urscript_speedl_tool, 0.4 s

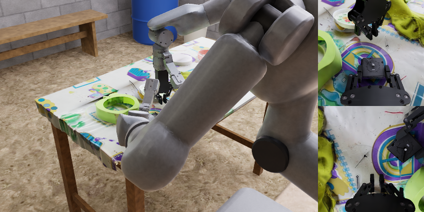R 13 614 1065, 4 100 -2, -88 2 -47, 11. L -8 631 968, 21 45 87, 97 0 -24, 47. Camera 658, 0 52 86, 100 0 0

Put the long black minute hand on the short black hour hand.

speedl(in_tool([-0.048, -0.064, 0.011, 0.03, -0.01, 0.07]), a=5) # right
rq_move(214) # right
speedl(in_tool([0.000, 0.000, 0.001, 0.00, 0.00, 0.00]), a=5) # left
rq_move(243) # left
